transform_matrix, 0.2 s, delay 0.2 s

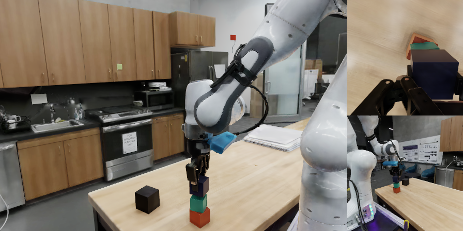R 342 52 139, 0 0 -100, -18 98 0, 50. Camera -61 650 521, 63 -75 -20, -77 -64 -3
matrix: -0.984 -0.178 0.004 0.342 -0.178 0.984 0.005 0.052 -0.005 0.004 -1.000 0.139; gripper: 0.050

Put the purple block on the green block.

matrix: -0.984 -0.176 -0.001 0.343 -0.176 0.984 0.003 0.053 0.000 0.003 -1.000 0.132; gripper: 0.010
